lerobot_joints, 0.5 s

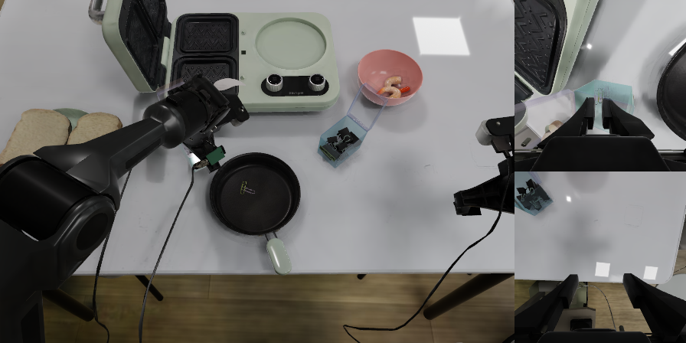R joints -12 73 -51 0 58 -16, 251 -337 141, 22 -6 -97, 8 -99 8, 70. L joints -32 122 -88 24 53 15, 424 134 41, 31 23 -92, -79 -48 -38, 9. Camera 17 10 680, 47 0 -88, -1 -100 0
{"right_j1.pos": -12.5, "right_j2.pos": 72.8, "right_j3.pos": -50.7, "right_j4.pos": 0.2, "right_j5.pos": 58.2, "right_j6.pos": -16.4, "right_grip.pos": 84, "left_j1.pos": -32.0, "left_j2.pos": 121.6, "left_j3.pos": -88.1, "left_j4.pos": 24.1, "left_j5.pos": 53.3, "left_j6.pos": 15.3, "left_grip.pos": 11}

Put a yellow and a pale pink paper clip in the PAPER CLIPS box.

{"right_j1.pos": -12.5, "right_j2.pos": 72.8, "right_j3.pos": -50.7, "right_j4.pos": 0.2, "right_j5.pos": 58.2, "right_j6.pos": -16.4, "right_grip.pos": 83, "left_j1.pos": -32.0, "left_j2.pos": 121.1, "left_j3.pos": -88.0, "left_j4.pos": 24.4, "left_j5.pos": 53.1, "left_j6.pos": 15.1, "left_grip.pos": 9}
